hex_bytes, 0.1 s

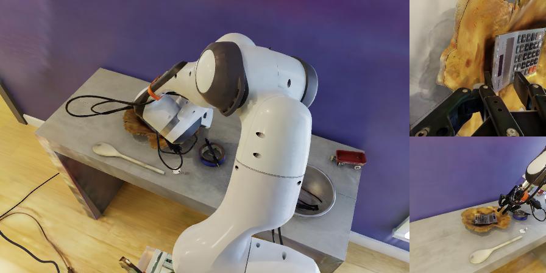R -123 900 780, -32 85 41, -53 -52 67, 33. Camera 988, 0 78 63, 100 1 0

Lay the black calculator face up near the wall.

8008008178008008009F6
